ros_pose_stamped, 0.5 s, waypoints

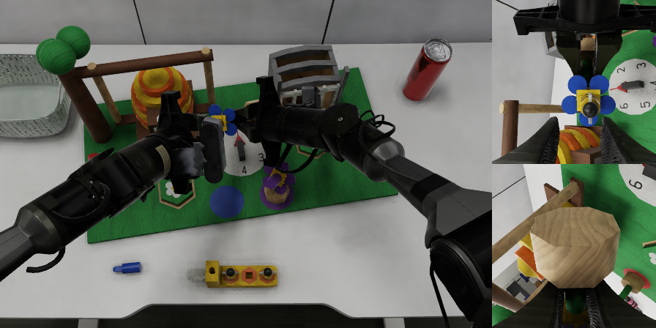R 411 9 167, 44 68 -59, -74 -11 -67, 15. L 345 66 245, 67 -36 -65, -72 -9 -69, 28. Camera -1 -8 889, 41 1 -91, 2 -100 0
right_pose: {position: {x: 0.4107, y: 0.0092, z: 0.1673}, orientation: {x: -0.744, y: 0.492, z: 0.005, w: 0.451}}
right_gripper: {position: 0.0148}
left_pose: {position: {x: 0.3447, y: 0.0658, z: 0.2446}, orientation: {x: -0.623, y: 0.661, z: -0.397, w: 0.131}}
left_gripper: {position: 0.0283}

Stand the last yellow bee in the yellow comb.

right_pose: {position: {x: 0.4143, y: 0.0130, z: 0.1771}, orientation: {x: -0.741, y: 0.487, z: 0.005, w: 0.463}}
right_gripper: {position: 0.0000}
left_pose: {position: {x: 0.3454, y: 0.0618, z: 0.2433}, orientation: {x: -0.624, y: 0.661, z: -0.395, w: 0.131}}
left_gripper: {position: 0.0280}
